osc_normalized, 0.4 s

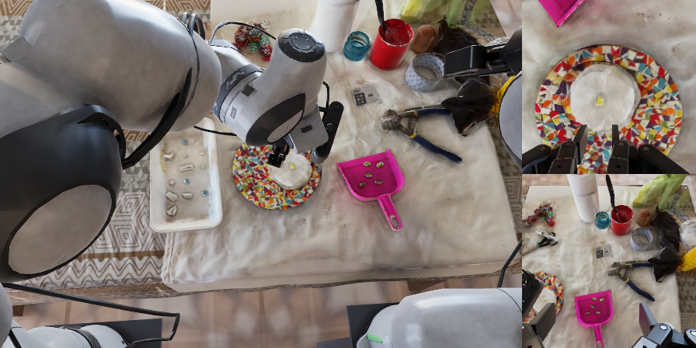R 350 -344 400, 48 2 -87, 1 -100 -1, 88. L 394 -88 67, 0 2 -100, -92 40 1, 30. Camera -3 -2 863, 41 -5 -91, -6 -100 2

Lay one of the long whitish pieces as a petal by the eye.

[0.000, 0.000, 0.000, 0.000, 0.000, 0.000, -1.00, 0.069, 0.354, 0.005, 0.000, -0.001, 0.180, 0.32]
